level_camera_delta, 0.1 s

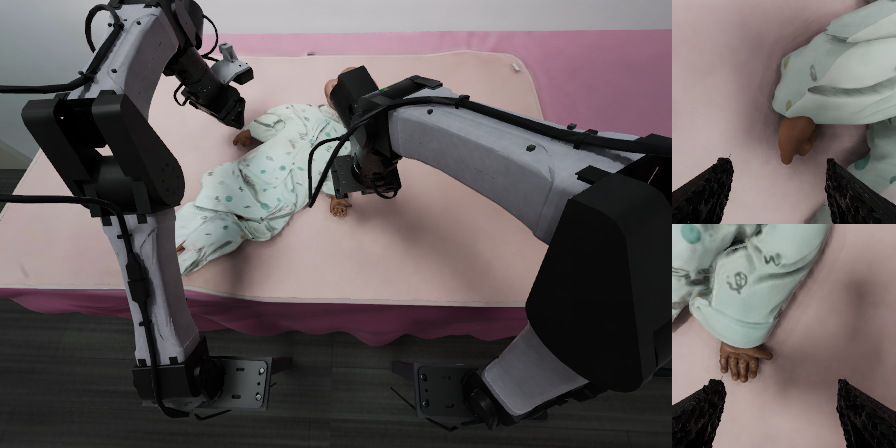R 37 478 290, -10 98 19, 98 7 18, 69. L -248 473 475, 8 98 19, 84 3 -55, 57. Camera 552, -2 91 41, 100 2 0

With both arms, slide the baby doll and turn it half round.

R466504491494494495500 L506506490494503498499
